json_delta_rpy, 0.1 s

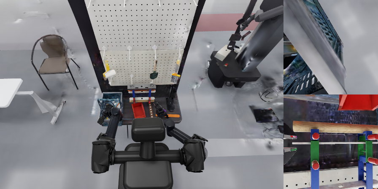R 555 -100 165, 93 36 0, 0 0 100, 16. L 476 353 64, 18 23 -96, 47 83 29, 21. Camera -156 18 1342, 57 1 -82, 0 -100 -1

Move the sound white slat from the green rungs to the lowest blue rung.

{"right": {"position": {"x": 10.7, "y": 5.4, "z": 0.2}, "grip": 0.14}, "left": {"position": {"x": 1.2, "y": -2.9, "z": 15.8}, "rotation": {"roll": 0.6, "pitch": -1.5, "yaw": -1.4}, "grip": 0.21}}
